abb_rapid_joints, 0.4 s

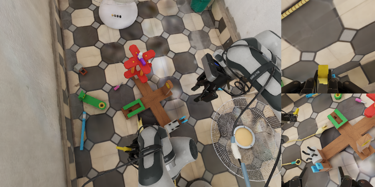R joints -16 3 0 -120 26 100 -97, 466 -229 272, -20 51 -84, 90 -24 -35, 60. L joints -18 -4 -23 -156 38 124 49, 297 105 121, 11 61 -78, -87 44 22, 19. Camera 308 115 1003, 27 -14 -95, -21 -97 8
T_ROB_R: MoveAbsJ [-16.2,2.7,-0.2,-120.4,25.9,100.4,-97.2], vmax, fine, tool0;
T_ROB_R: g_MoveTo 59.5;
T_ROB_L: MoveAbsJ [-18.5,-4.3,-23.3,-156.4,38.3,124.2,49.1], vmax, fine, tool0;
T_ROB_L: g_MoveTo 18.7;

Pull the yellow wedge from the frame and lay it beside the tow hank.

T_ROB_R: g_MoveTo 60.4;
T_ROB_L: MoveAbsJ [-19.2,2.7,-25.4,-157.4,61.3,128.6,30.5], vmax, fine, tool0;
T_ROB_L: g_MoveTo 0.1;
